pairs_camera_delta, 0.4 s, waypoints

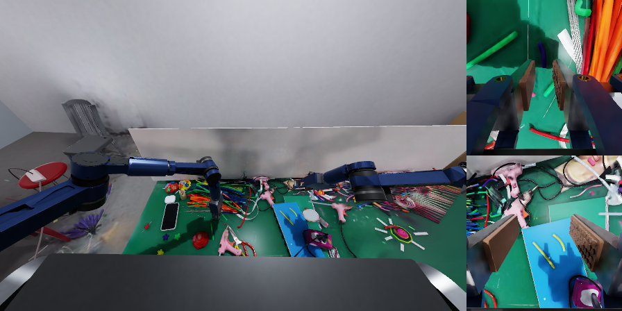R 328 158 726, -11 38 92, 98 19 5, 52. L -81 323 803, -1 73 68, 23 -66 72, 19. Base. Camera 822, 1 -74 -67

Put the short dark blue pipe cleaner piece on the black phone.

R: position x=+0 y=+0 z=+0 rotation rx=+0.0 ry=+0.0 rz=+0.0 grip=+1 | L: position x=-1 y=+18 z=+15 rotation rx=+0.0 ry=+0.7 rz=+0.6 grip=-1 | base forward=+0 left=+0 turn_left=+0.0
